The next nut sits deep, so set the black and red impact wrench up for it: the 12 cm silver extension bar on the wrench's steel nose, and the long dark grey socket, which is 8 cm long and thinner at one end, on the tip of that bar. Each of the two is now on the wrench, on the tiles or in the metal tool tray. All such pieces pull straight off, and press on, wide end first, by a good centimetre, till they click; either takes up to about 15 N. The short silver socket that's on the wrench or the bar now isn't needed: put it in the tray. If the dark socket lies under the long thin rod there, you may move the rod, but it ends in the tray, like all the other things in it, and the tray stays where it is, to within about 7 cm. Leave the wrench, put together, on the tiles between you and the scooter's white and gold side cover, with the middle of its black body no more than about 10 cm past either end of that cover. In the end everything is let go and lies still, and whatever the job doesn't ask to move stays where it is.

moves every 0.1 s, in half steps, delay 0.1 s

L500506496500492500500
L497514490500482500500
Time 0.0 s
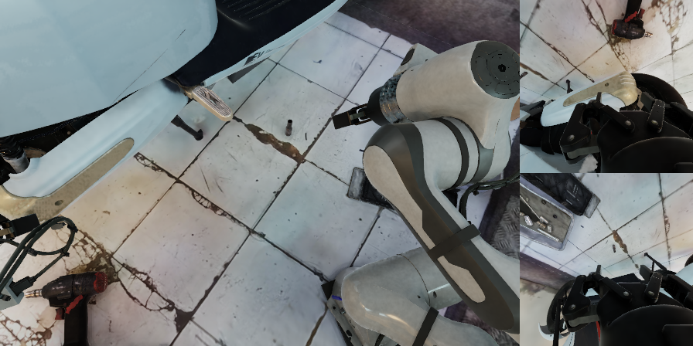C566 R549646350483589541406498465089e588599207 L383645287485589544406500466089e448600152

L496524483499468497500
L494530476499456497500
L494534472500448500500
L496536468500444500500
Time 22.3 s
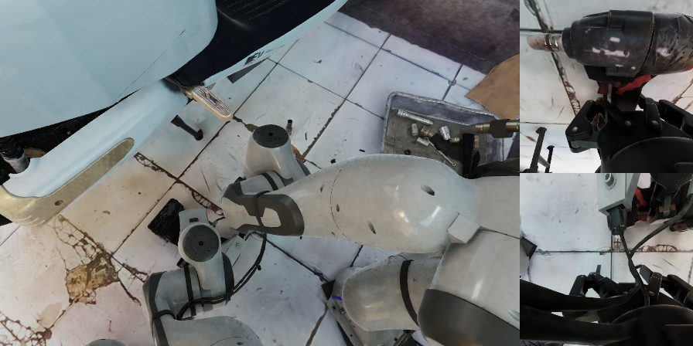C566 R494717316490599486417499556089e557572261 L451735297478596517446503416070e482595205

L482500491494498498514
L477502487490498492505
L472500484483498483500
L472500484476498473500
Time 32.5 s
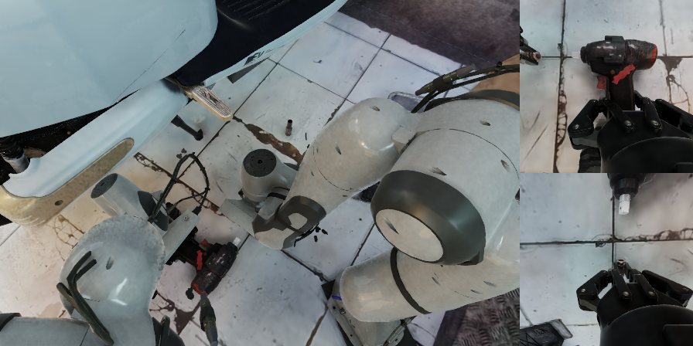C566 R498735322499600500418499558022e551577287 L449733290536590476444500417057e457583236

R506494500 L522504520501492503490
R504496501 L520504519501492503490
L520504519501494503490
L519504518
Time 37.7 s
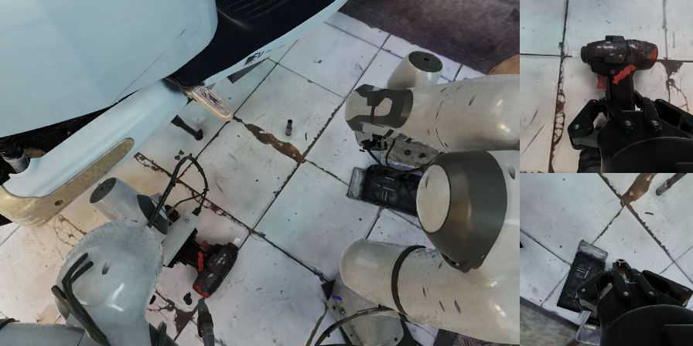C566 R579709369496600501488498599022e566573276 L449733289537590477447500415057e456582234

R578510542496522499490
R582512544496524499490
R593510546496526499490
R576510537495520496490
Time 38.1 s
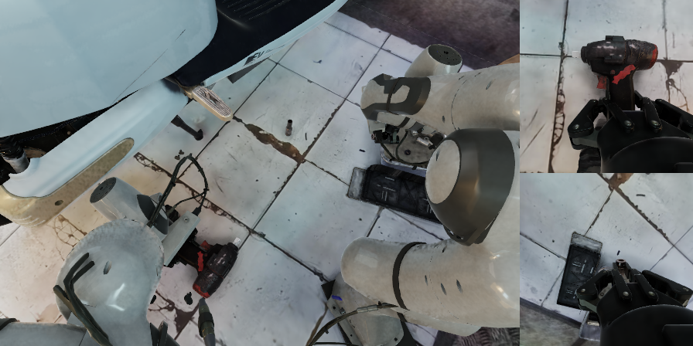C566 R589709375496600502498498600022e570574281 L449733289537590477447500415057e456582234

R579512538495522496490
R582516542495524496490
R593516546495526496490
R578516536494522498490
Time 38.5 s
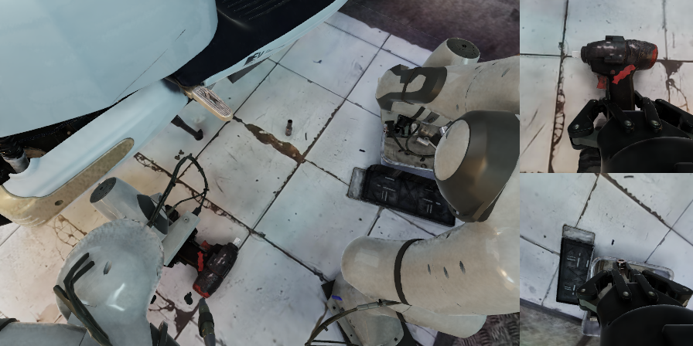C566 R599709380495600503508498600022e574575286 L449733289537590477447500415057e456582234

R575536534494520498490
R573554534494520498490
R575568534495520496490
R562586529495516496490
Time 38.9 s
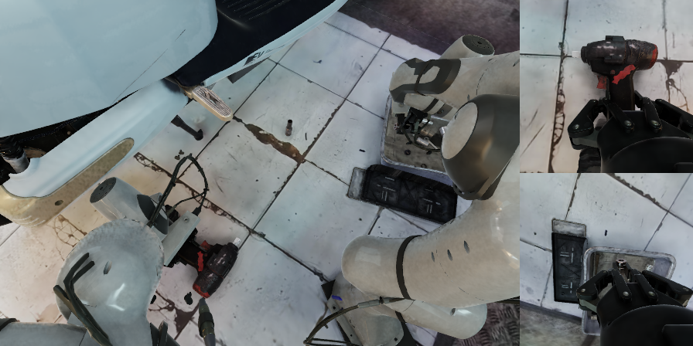C566 R608712383494600502517499599022e579578292 L449733289537590477447500415057e456582234

R546596525498510495490
R531596519499508493490
R524576516499506493490
R523564513499504493490
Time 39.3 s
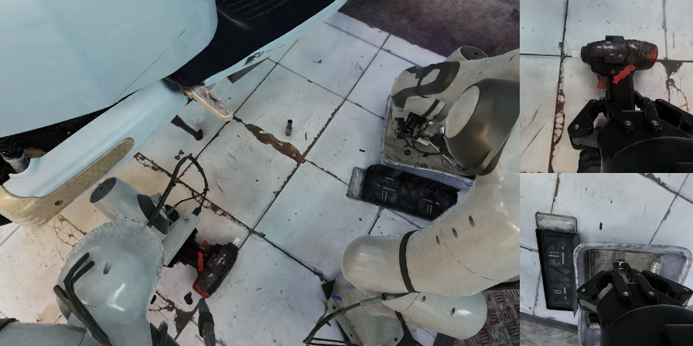C566 R612723385494600501521500598022e584582300 L449733289537590477447500415057e456582234

R521550513499504493490
R522546511499502491490
R520542510499502491490
R520538510501502492490
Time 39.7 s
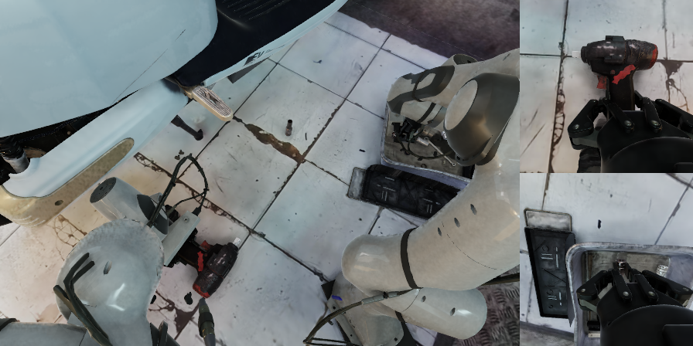C566 R612730386493600501521501598022e586585305 L449733289537590477447500415057e456582234

R518530509501504492490
R518528509500504494490
R519528507499504493490
R519526507499502493490
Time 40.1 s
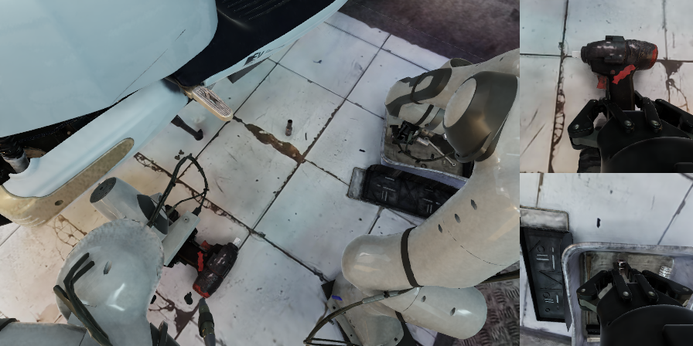C566 R612732386494600501521501598022e587586306 L449733289537590477447500415057e456582234

R518528509500502494490
R518528509501502492490
R517526507501502492490
R517522507501502492490
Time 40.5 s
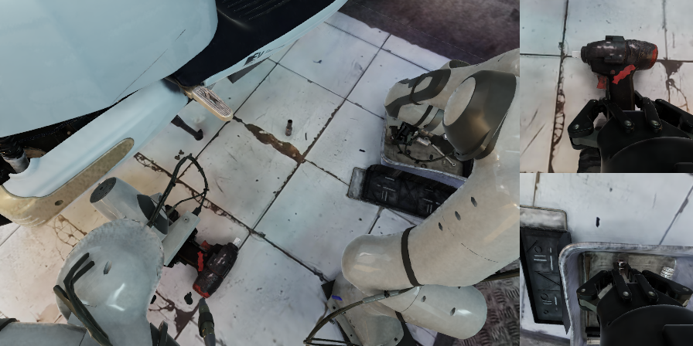C566 R613734386494600501522500598022e588587308 L449733289537590477447500415057e456582234

R517518507499502493490
R517516507499502493490
R517514507499502493490
R516514504499502493490
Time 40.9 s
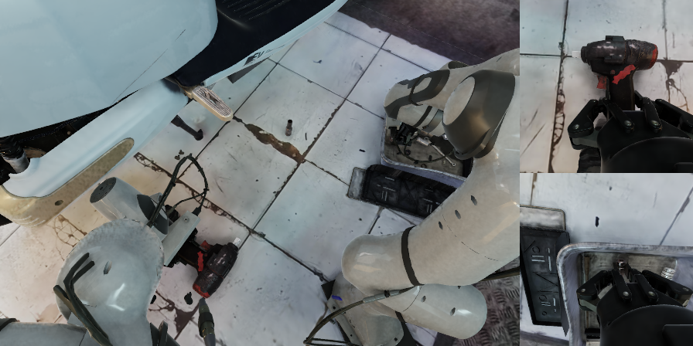C566 R613735386494600501522500598022e588588308 L449733289537590477447500415057e456582234

R513512505500502494490
R509510504
R506506502
hold
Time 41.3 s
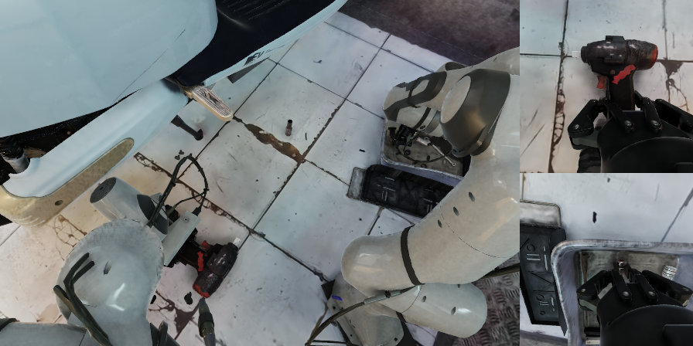C566 R614737387497600501522500597022e588589310 L449733289537590477447500415057e456582234

hold
hold
hold
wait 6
R498498499500500500516
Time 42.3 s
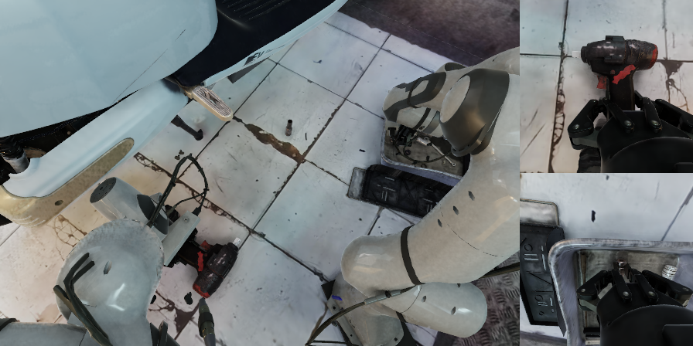C566 R615737387497600501523500597022e588589310 L449733289537590477447500415057e456582234

R498498499500500500516
R498498499500500500516
R498498499500500500515
R498498499500500500505
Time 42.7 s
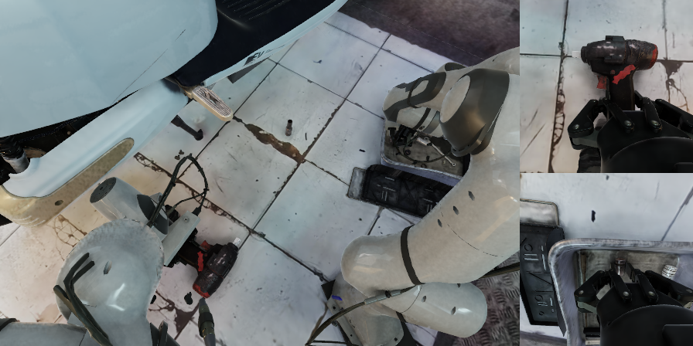C566 R615737387497600501523500597036e588589310 L449733289537590477447500415057e456582234

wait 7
R499480497
R499460497
R498442495
R497430492
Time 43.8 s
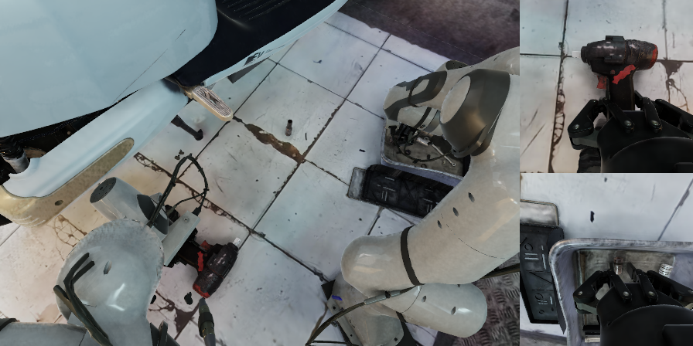C566 R615734388498600502522499597038e588588309 L449733289537590477447500415057e456582234

R505432504502502501500
R514438519505506498500
R530460538512508496490
R545480555515512495490
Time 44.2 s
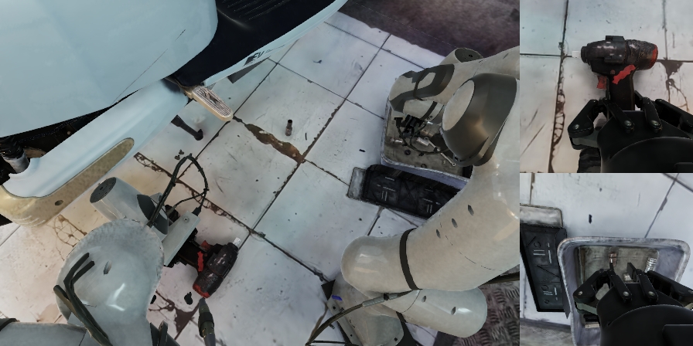C566 R617724390499600505523495597037e585584304 L449733289537590477447500415057e456582234

R557496573520512493493
R544506561515510495500
R544516567515510495500
R543522569515510495500
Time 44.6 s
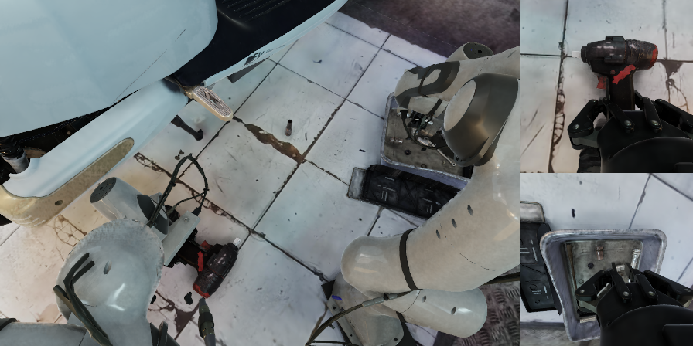C566 R623721397504599513528486595028e586585304 L449733289537590477447500415057e456582234

R544524572517510496500
R542524567515508495500
R537524558512508496500
R531528547510506497500
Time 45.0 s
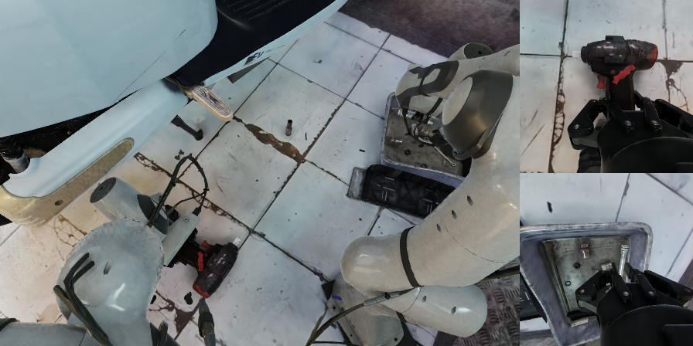C566 R628721405508598521531478593028e587587308 L449733289537590477447500415057e456582234

R524532538507506499500
R518534531504504500500
R517534528
R516534526504504501500
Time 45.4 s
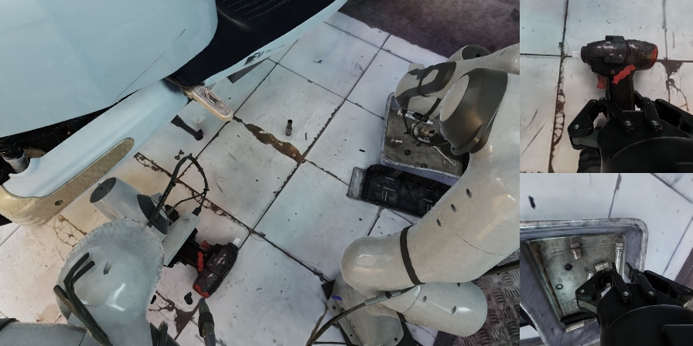C566 R630723408509597524532475591028e589590311 L449733289537590477447500415057e456582234

R517532526504504500500
R516532524504504500500
R515528521
R512524518
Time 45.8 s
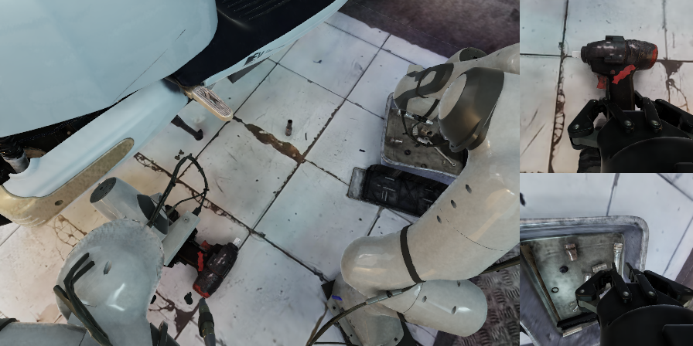C566 R631726410510596525532473591028e589591313 L449733289537590477447500415057e456582234

R510518517
R511516515
R509514515
R509516515
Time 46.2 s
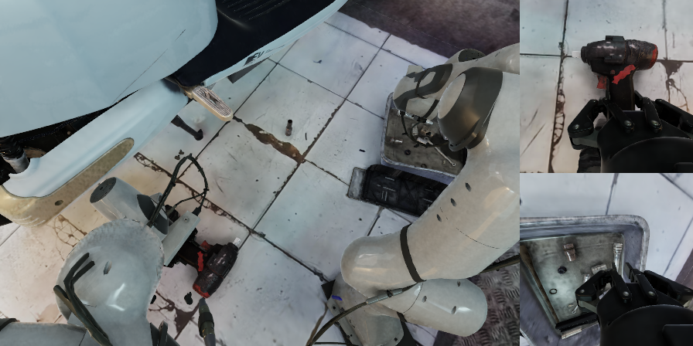C566 R632727410510596525532473591028e590592313 L449733289537590477447500415057e456582234

R508514512
R505512509
R504508506
hold
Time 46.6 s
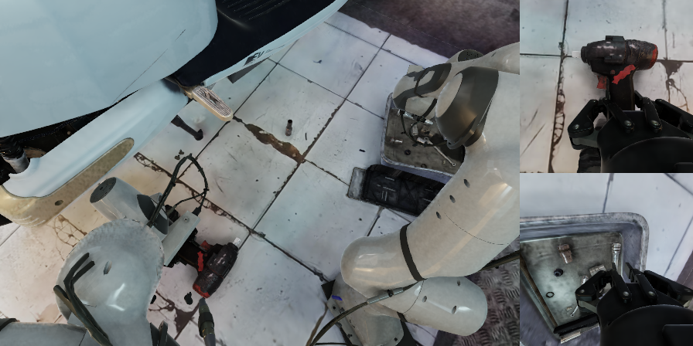C566 R633729412510596526534473590028e590594315 L449733289537590477447500415057e456582234

hold
R501496498
R499496497
R497496497
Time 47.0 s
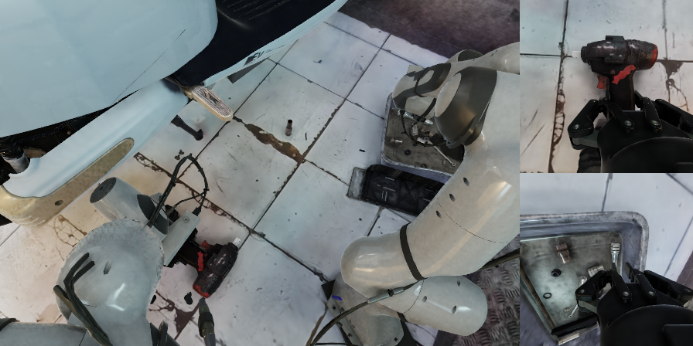C566 R633729412510596526534472590028e590594316 L449733289537590477447500415057e456582234

R497496497
R497496497
R497496497
R498496495
R500496496
R497514497
R494530498
R494544500
R494556500500498500500
